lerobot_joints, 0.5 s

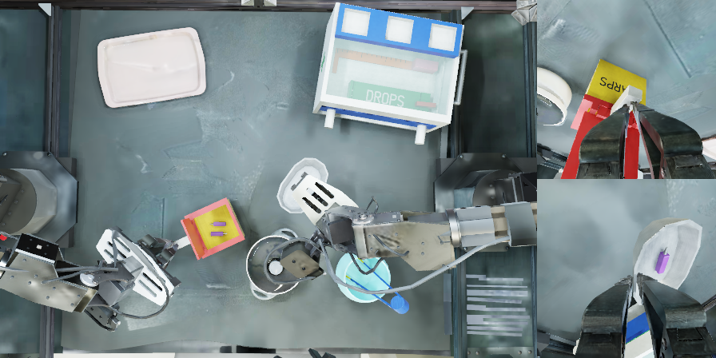R joints 7 -2 22 -16 63 -36, 12 -109 146, 23 15 -96, 61 75 26, 3. L joints -27 -10 40 21 48 86, -84 159 109, 14 -31 -94, 60 78 -17, 0. Camera 1 -1 861, 6 -3 -100, 0 -100 3
{"right_j1.pos": 6.6, "right_j2.pos": -2.0, "right_j3.pos": 21.7, "right_j4.pos": -15.9, "right_j5.pos": 63.4, "right_j6.pos": -35.9, "right_grip.pos": 5, "left_j1.pos": -27.0, "left_j2.pos": -9.5, "left_j3.pos": 40.2, "left_j4.pos": 21.4, "left_j5.pos": 48.1, "left_j6.pos": 86.1, "left_grip.pos": 0}

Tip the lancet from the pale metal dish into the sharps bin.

{"right_j1.pos": 6.3, "right_j2.pos": 2.0, "right_j3.pos": 15.5, "right_j4.pos": -6.1, "right_j5.pos": 56.7, "right_j6.pos": -61.2, "right_grip.pos": 0, "left_j1.pos": -27.0, "left_j2.pos": -9.5, "left_j3.pos": 40.2, "left_j4.pos": 21.4, "left_j5.pos": 48.1, "left_j6.pos": 86.1, "left_grip.pos": 0}
